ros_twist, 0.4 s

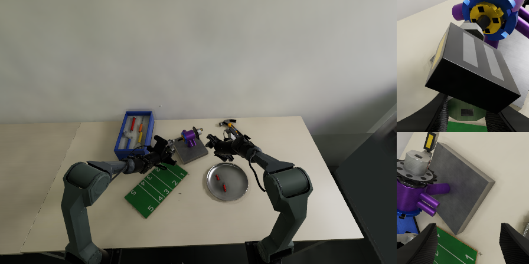R 418 -140 135, 51 43 -75, -40 -66 -64, 60. L 448 67 90, 68 -41 -61, -56 -83 -7, 32. Camera -111 -55 895, 64 -2 -77, -4 -100 0

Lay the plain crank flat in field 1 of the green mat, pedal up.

right_twist: {linear: {x: 0.091, y: 0.029, z: 0.008}, angular: {x: 0.31, y: 0.18, z: -0.15}}
right_gripper: {position: 0.060}
left_twist: {linear: {x: -0.012, y: -0.003, z: -0.005}, angular: {x: -0.10, y: 0.30, z: 0.27}}
left_gripper: {position: 0.000}
